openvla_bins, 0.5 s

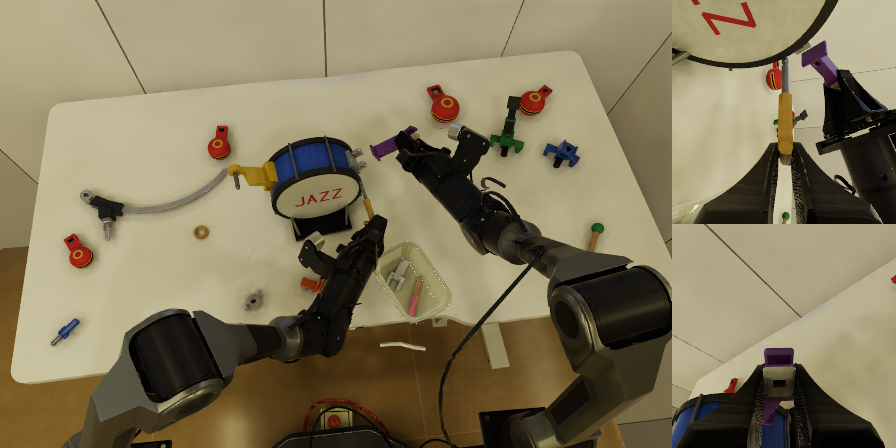R 122 -142 844, -45 -66 60, 72 12 68, 20. L 69 1 832, 44 -72 54, 23 -50 -84, 10. Camera 868, -1 -43 -90

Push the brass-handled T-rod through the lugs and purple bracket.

119 130 131 127 125 125 0 131 122 123 133 126 129 0
